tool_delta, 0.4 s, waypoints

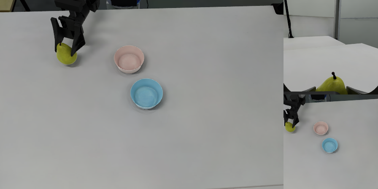R -278 680 501, -28 -4 -96, -96 -2 28, 60. Camera 755, 2 90 43, 100 -2 0

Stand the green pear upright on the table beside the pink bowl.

R499506501490508508460
